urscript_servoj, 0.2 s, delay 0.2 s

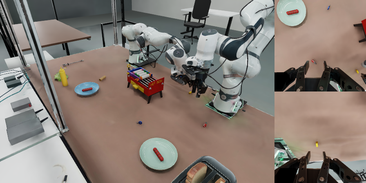R joints 67 74 24 -31 6 95 78, 79 248 105, -51 -1 -86, -4 -100 4, 40. L joints -14 -36 5 -159 3 123 13, 331 470 241, 0 0 -100, -41 -91 0, 45. Camera 1126 908 806, -53 -65 -55, -78 63 0
servoj([1.1730, 1.2833, 0.4117, -0.5388, 0.1071, 1.6613, 1.3650]) # right
rq_move(132) # right
servoj([-0.2476, -0.6311, 0.0828, -2.7665, 0.0471, 2.1387, 0.2292]) # left
rq_move(118) # left

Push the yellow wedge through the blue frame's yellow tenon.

servoj([1.1790, 1.3042, 0.4145, -0.5462, 0.0937, 1.7040, 1.3257]) # right
rq_move(133) # right
